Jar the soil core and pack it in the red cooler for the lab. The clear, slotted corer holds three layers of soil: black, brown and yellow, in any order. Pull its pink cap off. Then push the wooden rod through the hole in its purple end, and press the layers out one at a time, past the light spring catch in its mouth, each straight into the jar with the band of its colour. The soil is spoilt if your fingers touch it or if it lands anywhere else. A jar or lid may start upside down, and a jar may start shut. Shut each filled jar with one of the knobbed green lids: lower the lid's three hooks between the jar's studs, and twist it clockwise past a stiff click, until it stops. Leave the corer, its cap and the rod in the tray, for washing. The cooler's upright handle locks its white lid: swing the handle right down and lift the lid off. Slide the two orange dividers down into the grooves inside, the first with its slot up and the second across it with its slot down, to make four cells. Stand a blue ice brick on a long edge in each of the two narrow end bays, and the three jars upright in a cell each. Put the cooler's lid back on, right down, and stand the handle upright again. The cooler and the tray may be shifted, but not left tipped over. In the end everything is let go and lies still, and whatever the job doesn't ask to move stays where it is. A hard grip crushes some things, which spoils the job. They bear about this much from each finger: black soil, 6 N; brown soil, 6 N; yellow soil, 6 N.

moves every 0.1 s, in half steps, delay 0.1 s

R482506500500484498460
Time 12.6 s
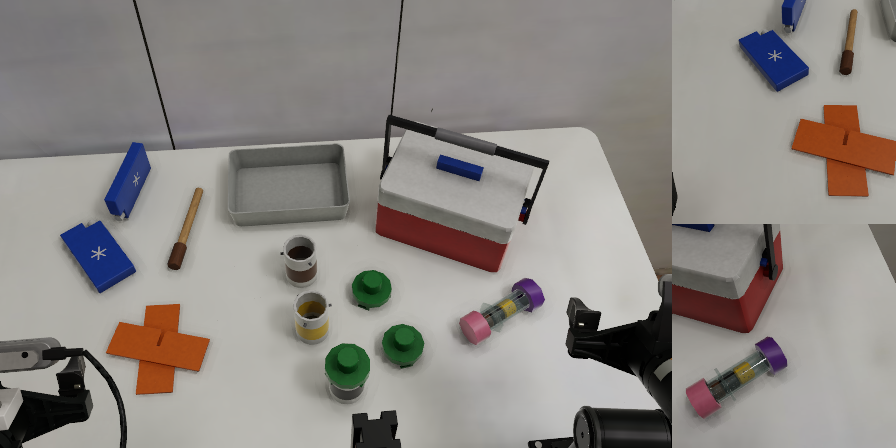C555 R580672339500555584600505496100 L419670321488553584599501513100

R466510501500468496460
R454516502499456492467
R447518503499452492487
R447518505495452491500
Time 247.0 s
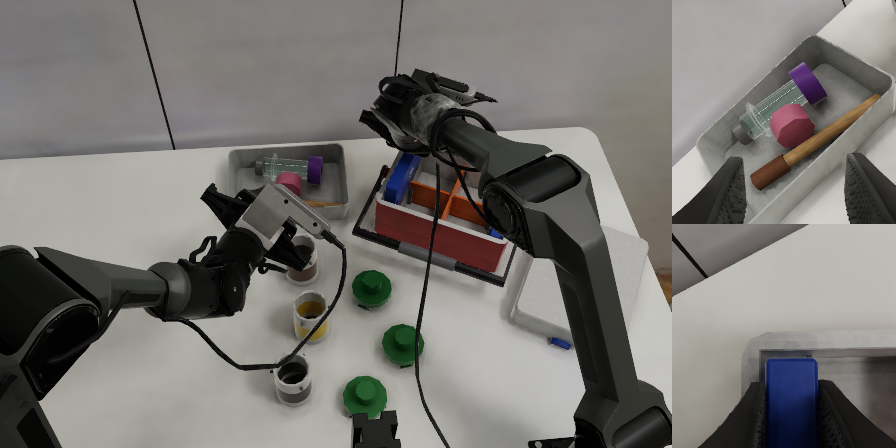C555 R533712438520586548591502459020 L478694395523542588580544458040

R492506499
R492504499
R492502499
R492502499
R494502499
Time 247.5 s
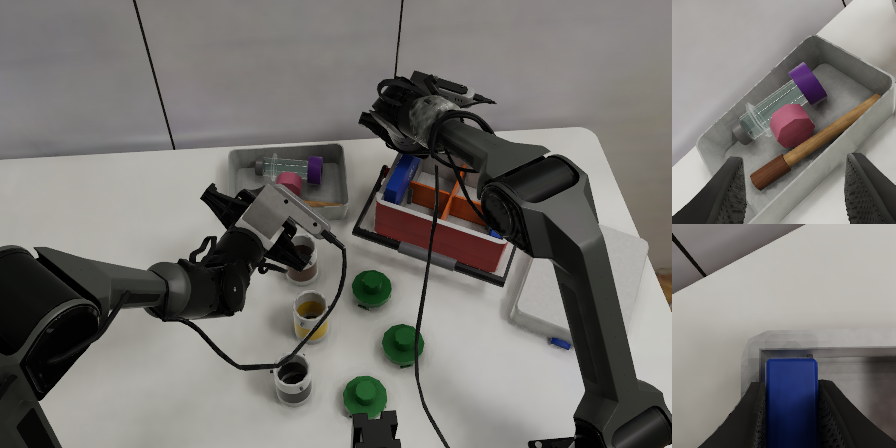C555 R533712438520585548591501459020 L478694395523542588580544458040

R496502500
hold
hold
hold
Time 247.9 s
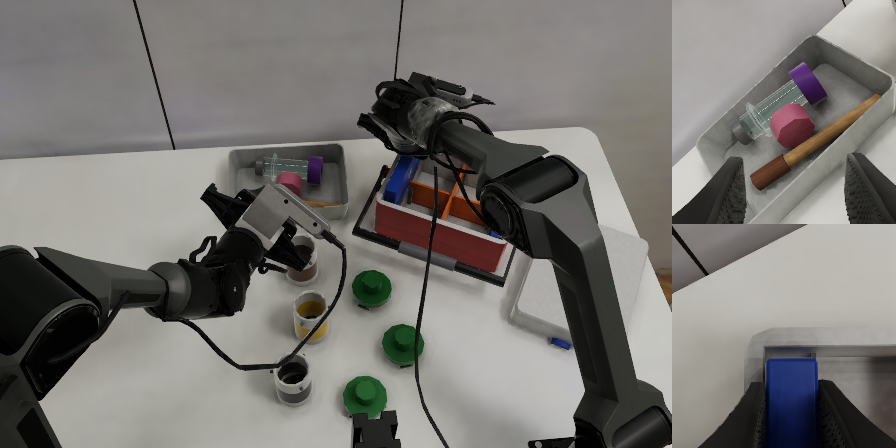C555 R532713438520585548592501460020 L478694395523542588580544458040

R498500500500500500533 L500500500500500500531
R498500500500500500533 L500500500500500500531
R498500500500500500525 L500500500500500500517
R502500500500500500506
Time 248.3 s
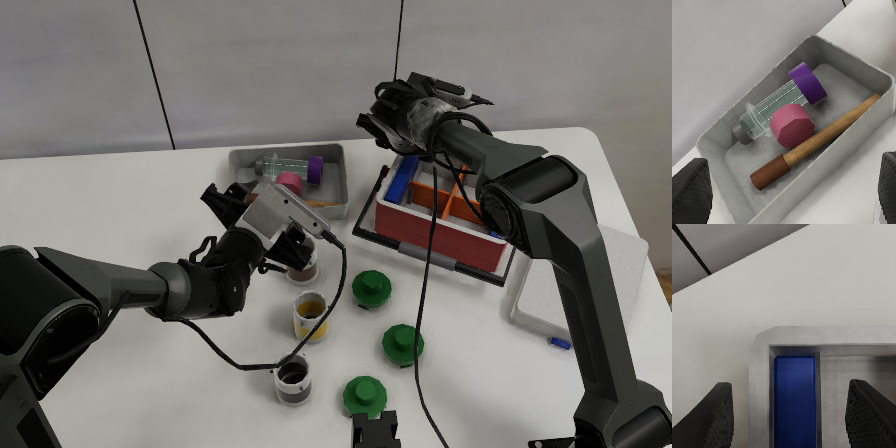C555 R532713438520585549592502460049 L478694395523542588580544458070

hold
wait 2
R499474486 L490502479496510496500
R493448471 L478502456493520491500
R493444467 L480502454491520491500
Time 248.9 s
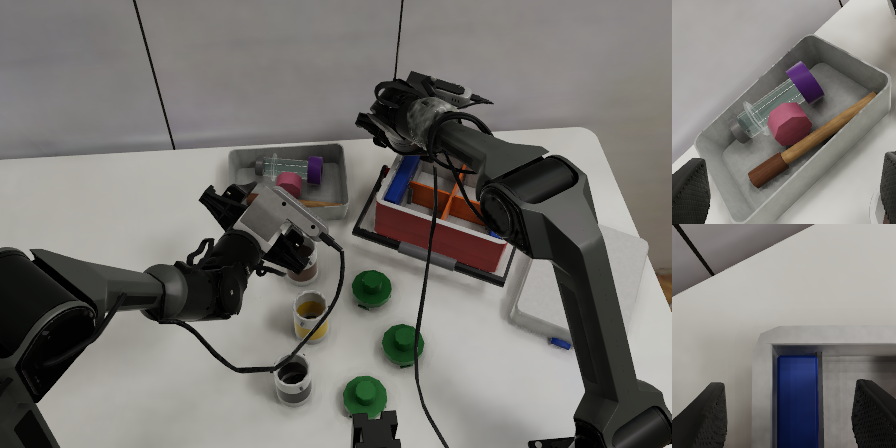C555 R531711437519585550592502461052 L477694393526542587579543456071

R489454447496496498500 L484504456491520491500
R487472426494488497500 L484506458491520491500
R484484418494486497500 L484506456491520491500
R480488414494484497500 L482508456491520491500
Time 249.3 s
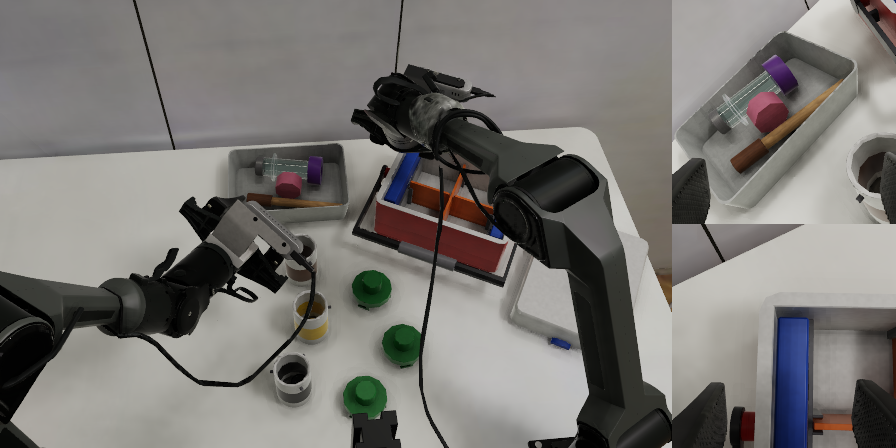C555 R529702427518585550594501465052 L473694385539543582576536445071

R476488417498482500500 L484506456491520491500
R476488417500480500500 L484506458491518491500
R476494417500480500500 L485510462493518491500
R478502418500480500500 L487514467493520489500
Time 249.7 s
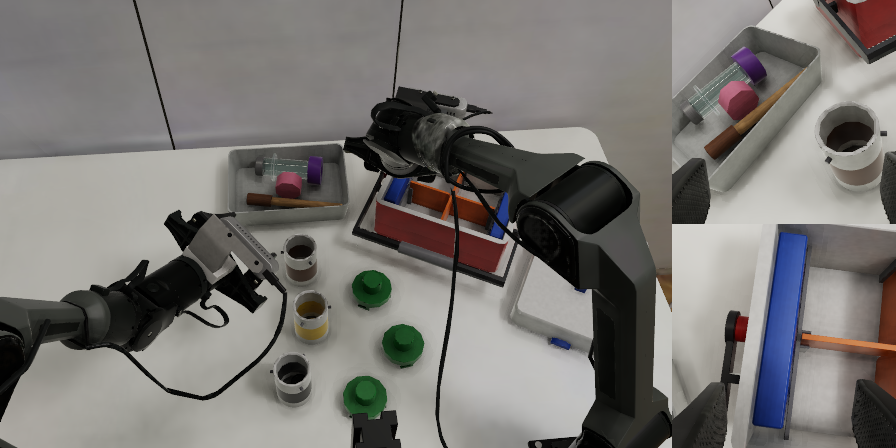C555 R526700415513585550597500474052 L471695378548545576571530437071

R478506418498480500500 L489516471493520489500
R478516418498480500500 L501532488491524487500
R477522420498480500500 L510550505491526487500
R479526420500480500500 L515560515489526487500
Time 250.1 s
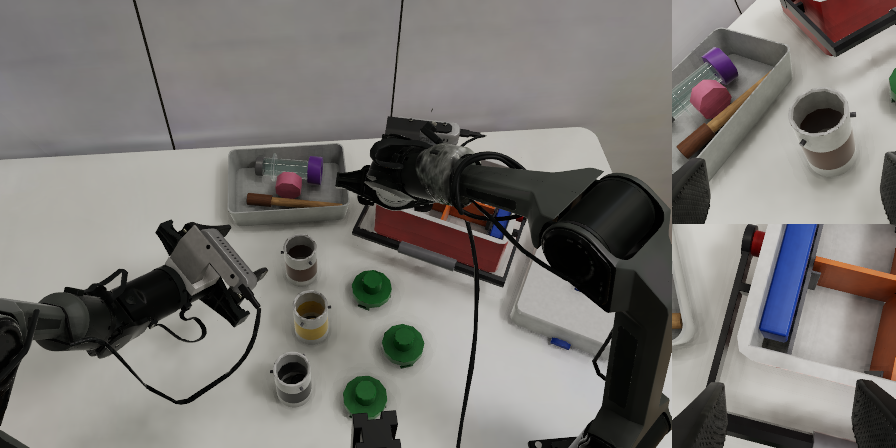C555 R521702399507586551599499487052 L469700375560544566564522427071

R479532422500480500500 L518556524491526485500
R479536424500480500500 L517554528491526485500
R479538426498480500500 L515554528491526485500
R481538426498480500500 L516556526491526485500
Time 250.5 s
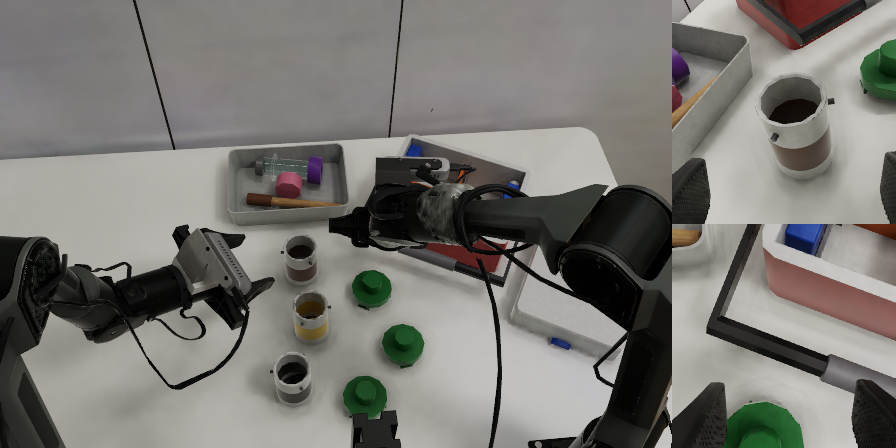C555 R518707388502586551600499498052 L472708378571542556556515418071

R482538430500482500500 L514556523491526487500
R486534438500484500500 L512550521493524489500
R489528449500488500500 L508540517493518491500
R495514469500494500500 L507536515493516491500
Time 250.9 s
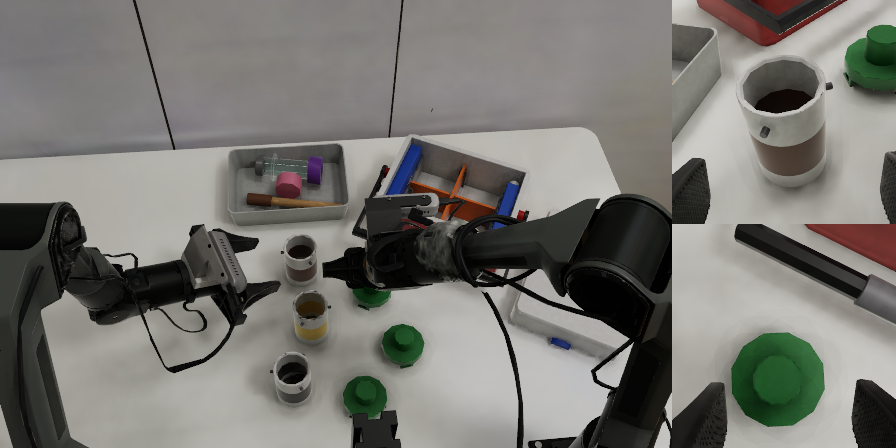C555 R515713376496586551600499509052 L475717382582539543544507410071

R499506486 L507534513493514491500
R503502494 L505532513495512491500
R504502496 L503528510495510493500
R506502497 L501524508494510495500
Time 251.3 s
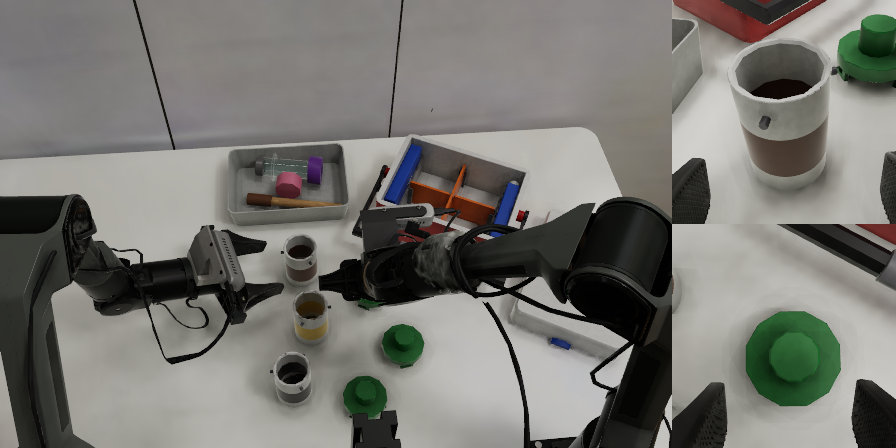C555 R514714375494586551599500511052 L476721384586536537538504408071

R506502497 L501522508496508496500
R504502498 L501522508496508496500
L499522508496508496500
L499518506494506497500
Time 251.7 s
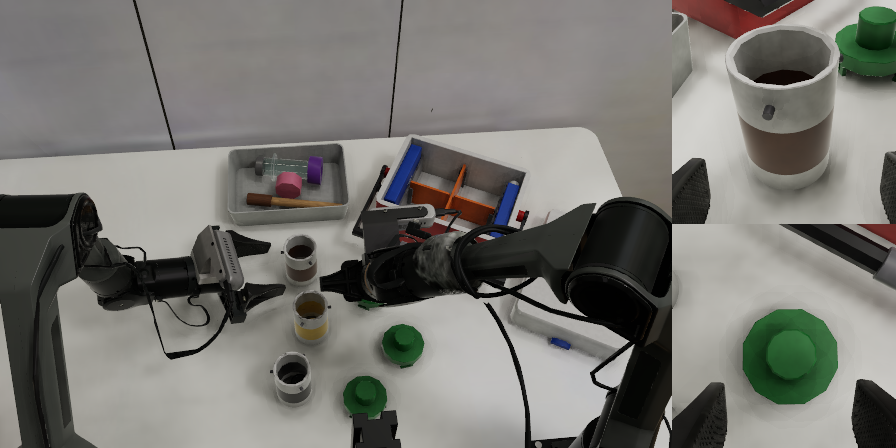C555 R514714374495586551599500511052 L477724385588535532534502406071

L498514504
L498510502
L496508502
L496508502
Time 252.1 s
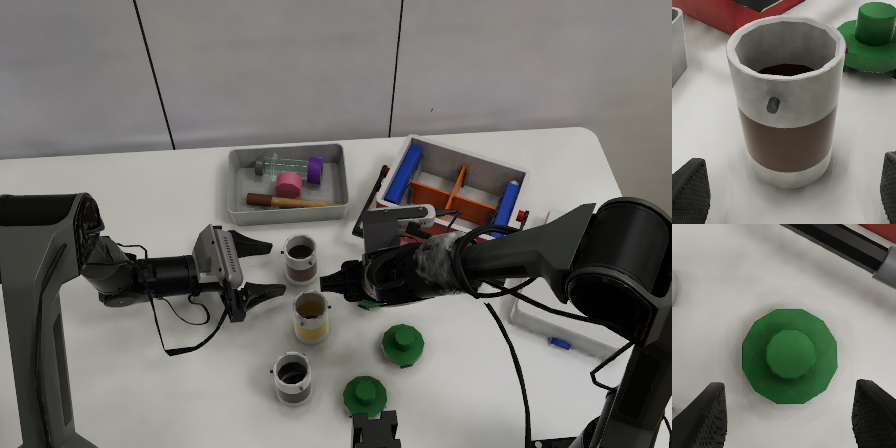C555 R514714374495586551599500511052 L477725386589534530532500405071

L496508502
L496506502
L496506502
L498504502
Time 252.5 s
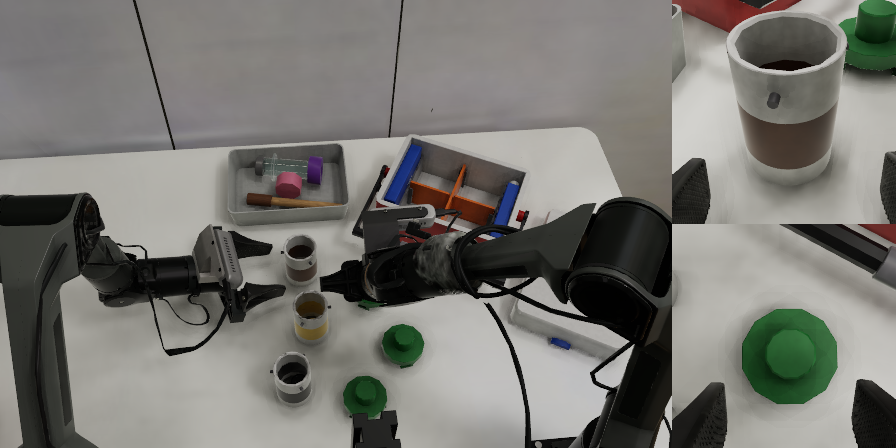C555 R514714374495586551599500511052 L477726386589535530532499405071

hold
hold
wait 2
R501520510 L518506506
R500536520 L533514511
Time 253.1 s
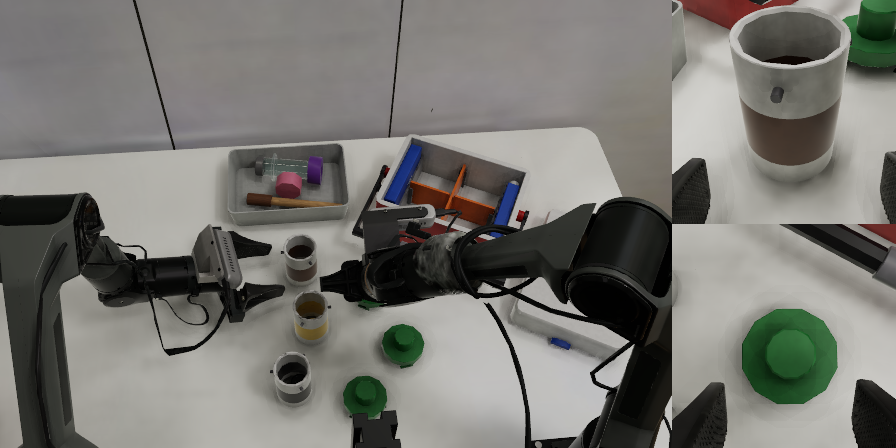C555 R514714374495586551599500511052 L477726386589535530532499405071

R498546522 L539516516
R498542518 L533514513
R499536514 L525512512
R499532514 L521512512
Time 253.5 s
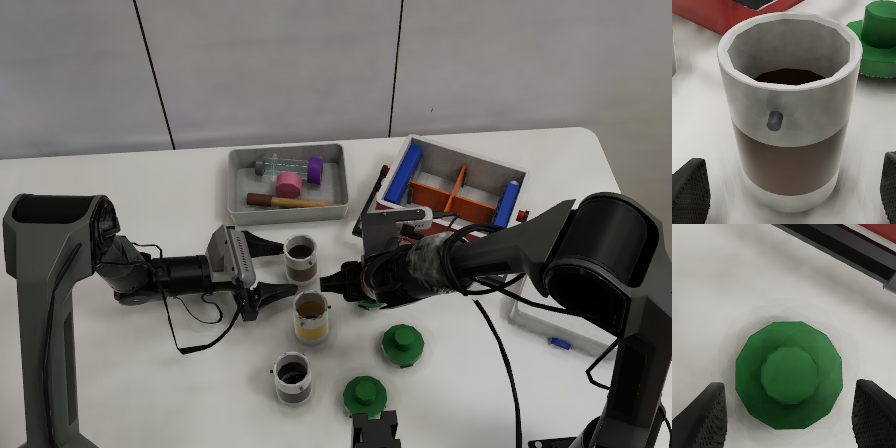C555 R514719378495586552599500511052 L482728388590533529531499405071

R499530512 L521512512
R499528512 L517512510
R497526512 L515510509
R495524512 L515510509
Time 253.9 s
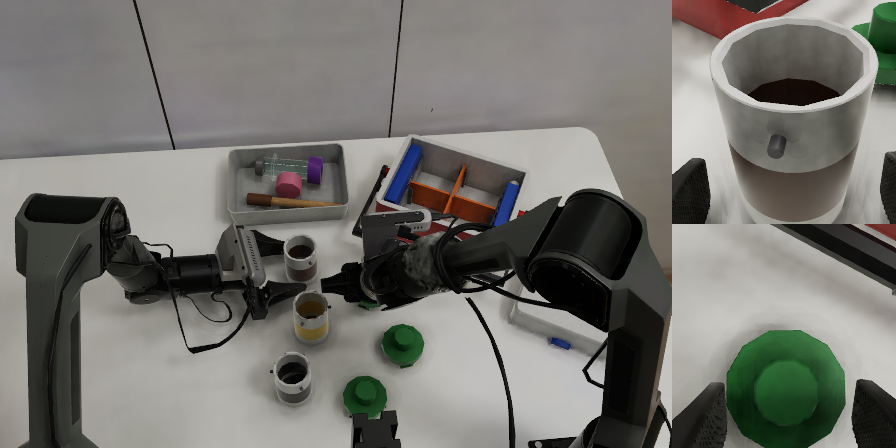C555 R514723379495586551599499511052 L485729389590533529531499405071

R495522512 L515510509
R493518509 L513510507
R493512509 L509508507
R493508507 L506506505
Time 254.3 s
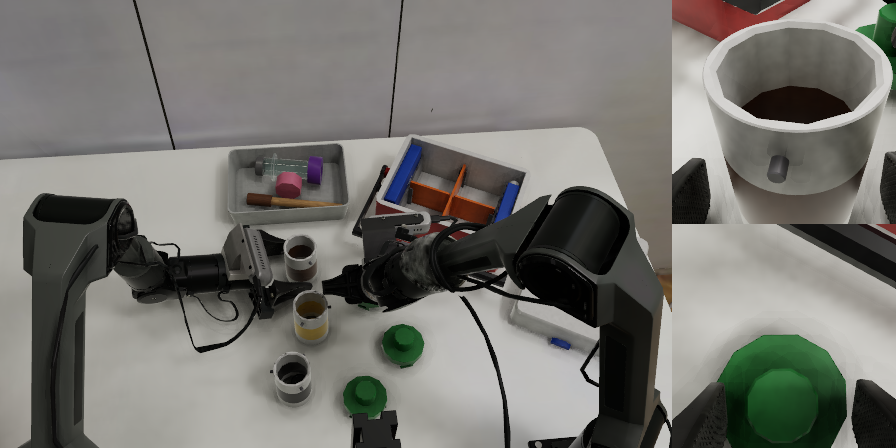C555 R515726380496586551599499511052 L487730389590533529531499405071

R493506505 L502506504
R494506503 L502506504
R494506503 L502506504
R494506503 L502504504
